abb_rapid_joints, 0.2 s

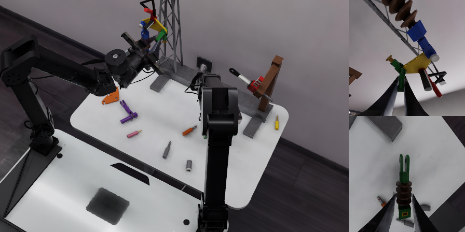R joints 30 117 78 -56 11 82, 318 -163 70, 1 -20 -98, -79 -61 12, 30. L joints -45 86 41 55 -38 -133, 382 85 347, 99 -10 10, 1 77 63, 12. Camera -399 -397 1233, 51 27 -82, 48 -88 0
T_ROB_R: MoveAbsJ [29.6,117.0,78.0,-55.9,11.1,81.7], vmax, fine, tool0;
T_ROB_R: g_MoveTo 30.3;
T_ROB_L: MoveAbsJ [-44.6,85.8,41.1,55.3,-38.3,-133.4], vmax, fine, tool0;
T_ROB_L: g_MoveTo 11.9;

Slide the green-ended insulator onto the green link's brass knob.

T_ROB_R: MoveAbsJ [29.3,117.4,80.7,-52.7,1.9,87.4], vmax, fine, tool0;
T_ROB_R: g_MoveTo 0.0;
T_ROB_L: g_MoveTo 0.0;
